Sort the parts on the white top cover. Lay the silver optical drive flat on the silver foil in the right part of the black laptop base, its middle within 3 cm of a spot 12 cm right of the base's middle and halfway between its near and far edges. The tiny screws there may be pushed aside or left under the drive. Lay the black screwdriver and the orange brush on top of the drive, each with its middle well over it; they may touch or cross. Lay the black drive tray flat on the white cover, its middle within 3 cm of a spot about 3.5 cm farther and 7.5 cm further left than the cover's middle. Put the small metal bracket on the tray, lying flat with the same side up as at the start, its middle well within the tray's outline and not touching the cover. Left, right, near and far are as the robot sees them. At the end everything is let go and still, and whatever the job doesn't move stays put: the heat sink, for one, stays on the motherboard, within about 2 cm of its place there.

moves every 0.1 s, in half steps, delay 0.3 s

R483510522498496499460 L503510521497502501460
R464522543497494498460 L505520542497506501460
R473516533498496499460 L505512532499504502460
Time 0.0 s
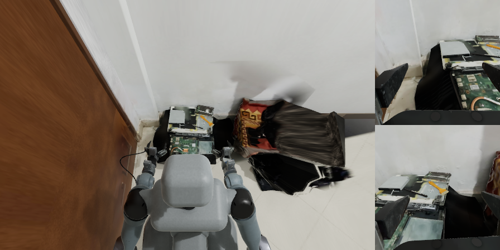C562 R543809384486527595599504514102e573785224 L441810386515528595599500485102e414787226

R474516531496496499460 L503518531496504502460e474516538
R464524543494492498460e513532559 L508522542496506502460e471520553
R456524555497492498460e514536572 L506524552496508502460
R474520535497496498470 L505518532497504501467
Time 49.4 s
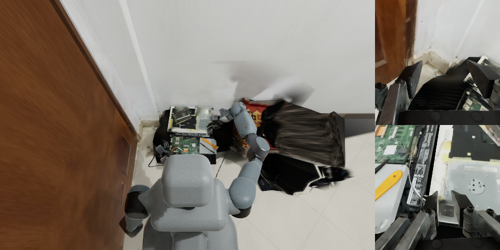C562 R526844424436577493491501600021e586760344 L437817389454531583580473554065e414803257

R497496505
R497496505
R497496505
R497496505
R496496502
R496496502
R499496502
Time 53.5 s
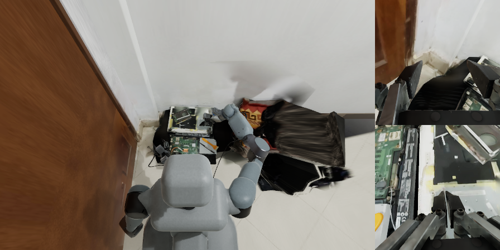C562 R510843431434575507511500599004e586762343 L437817389454531583580473554065e414803257

R446498524501518506497
R449498526502520504497
R444498537502526504497
R444496525501518506497
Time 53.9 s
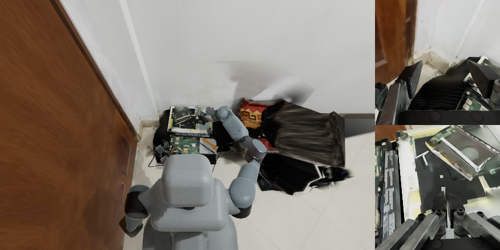C562 R499843438434573520528499596004e582766342 L437817389454531583580473554065e414803257

R446496526501520506497
R448500538502528504497
R446500524501520506497
R447498525501518506497
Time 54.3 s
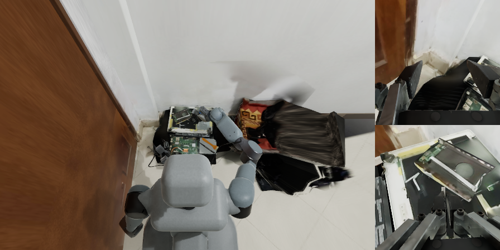C562 R490843445437571531543499590004e577770342 L437817389454531583580473554065e414803257

R455500535502522504497
R451500527501520506497
R474502514501512503497
R483508510499510502497
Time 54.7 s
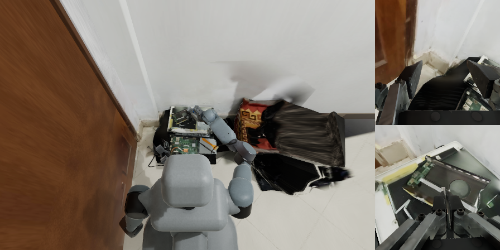C562 R480842451441569542557499582004e570774342 L437817389454531583580473554065e414803257

R483514515499510502497e482494509
R476514510501508503497e482492512
R489514512501506498497
R490512508501506498497
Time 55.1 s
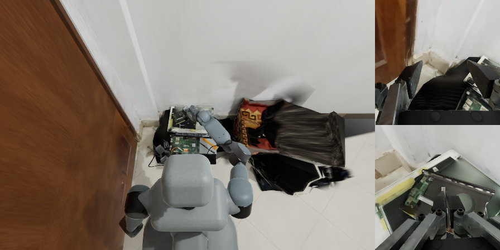C562 R474843455444567548565501576004e563777342 L437817389454531583580473554065e414803257

R491504506
R494508501
R500512500e502490508
R500516500e502488508
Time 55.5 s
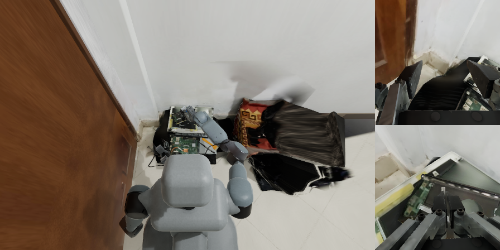C562 R471845457446567551568500573004e560776344 L437817389454531583580473554065e414803257

R505516503
R503510502
R500504500
R501504498500500500514
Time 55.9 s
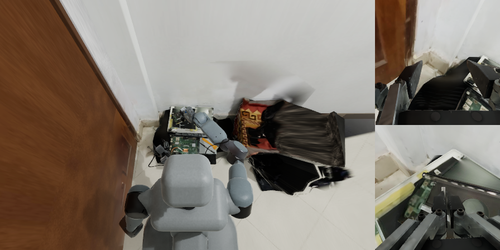C562 R471847457446567551569501573004e560775344 L437817389454531583580473554065e414803257

R501504498500500500513
R501504498500500500510
R501504498
R501504498
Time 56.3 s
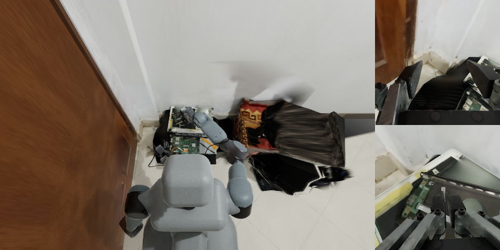C562 R471848457446567551569500573010e559775345 L437817389454531583580473554065e414803257

R501504498
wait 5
R502478497
R506454494
R512418489
R517394482
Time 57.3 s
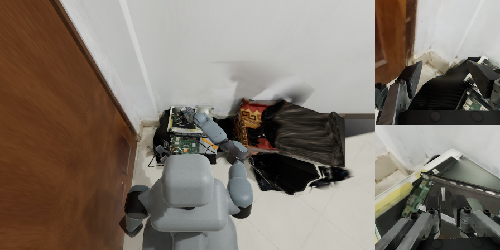C562 R471848457446567551569500573016e561775344 L437817389454531583580473554065e414803257

R511404483e560470500
R503424485e547468505
R500458493
R496478499
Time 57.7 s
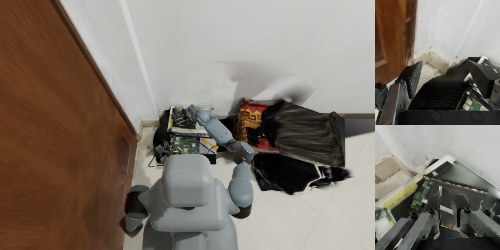C562 R476835453447568551570501572016e570773343 L437817389454531583580473554065e414803257

R494490501
R495490504
R497490505
R497490505
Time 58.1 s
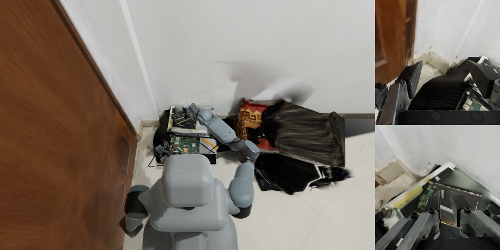C562 R477829451446567551569501573016e575770343 L437817389454531583580473554065e414803257

R497490505
R495488504
R495488504
R496490502
R496492502
R496492502
R496492502
R496492502
R496492502
R496492502
R498494503
R499496502
hold
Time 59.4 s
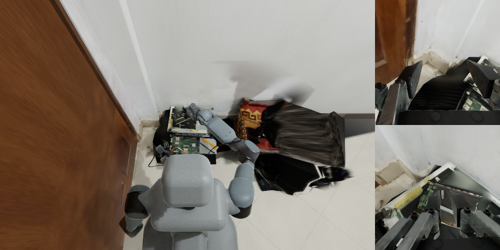C562 R477828452446567551569500573016e575770343 L437817389454531583580473554065e414803257

hold
hold
hold
hold
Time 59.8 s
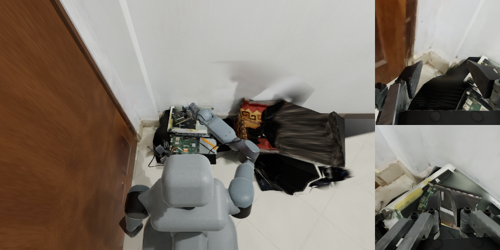C562 R476828452446567551569500573016e575770343 L437817389454531583580473554065e414803257

done
